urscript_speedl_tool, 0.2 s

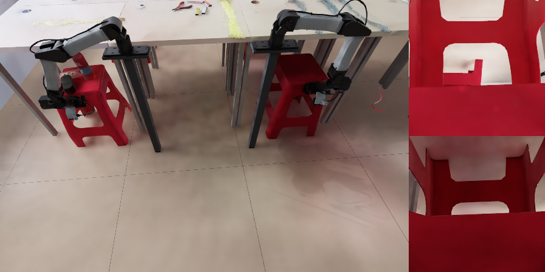R 639 896 1073, -7 77 64, -100 -3 -7, 98. L -797 902 1012, -12 65 75, -99 -3 -14, 98. Camera 550, -2 78 63, 100 2 0

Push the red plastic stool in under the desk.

speedl(in_tool([-0.046, -0.010, 0.046, 0.00, -0.13, -0.05]), a=5) # right
rq_move(0) # right
speedl(in_tool([-0.058, 0.023, 0.082, 0.03, -0.13, 0.11]), a=5) # left
rq_move(0) # left
